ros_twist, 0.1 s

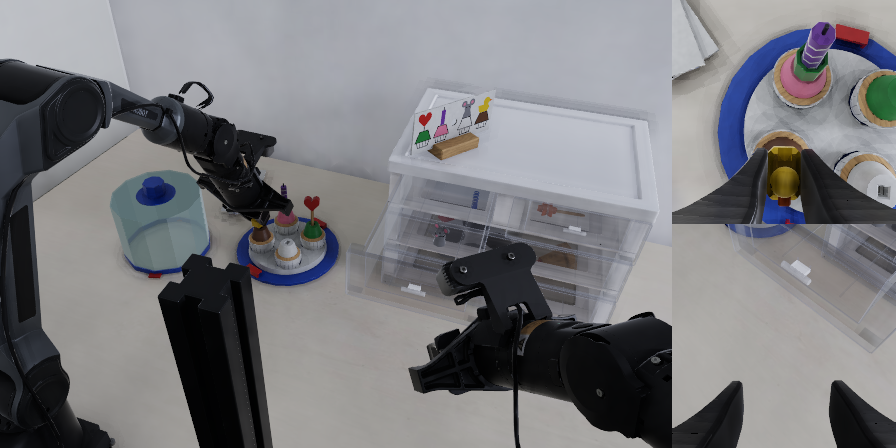R 187 -116 208, 51 50 -71, 70 -72 0, 46. L 441 261 84, 44 -3 -90, -7 -100 0, 16. Camera -199 -140 657, 72 30 -62, 38 -93 0

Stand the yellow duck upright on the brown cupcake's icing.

right_twist: {linear: {x: 0.000, y: 0.000, z: 0.000}, angular: {x: 0.00, y: 0.00, z: 0.00}}
right_gripper: {position: 0.046}
left_twist: {linear: {x: -0.003, y: -0.001, z: -0.014}, angular: {x: 0.00, y: 0.00, z: 0.00}}
left_gripper: {position: 0.012}
